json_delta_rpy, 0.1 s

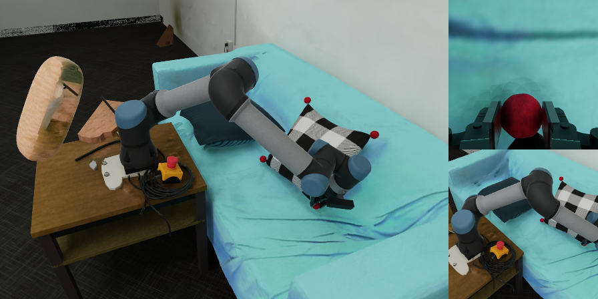R 597 -422 32, -9 40 -91, -92 31 23, 28. Camera -90 -1119 932, 32 75 -58, 92 -39 0

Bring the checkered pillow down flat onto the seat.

{"arm": {"position": {"x": -20.3, "y": 1.0, "z": 1.7}, "rotation": {"roll": -0.3, "pitch": 3.6, "yaw": -0.5}, "grip": 0.00}}
